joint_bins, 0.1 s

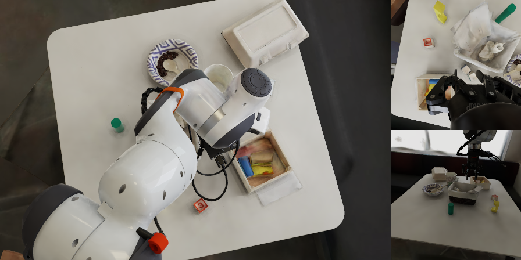R joints -14 27 -8 -110 12 125 18, 539 -189 108, -14 18 -97, 75 66 2, 62. Camera 249 -211 1311, 23 6 -97, 25 -97 0

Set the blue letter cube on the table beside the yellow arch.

128 130 128 129 129 128 128 177
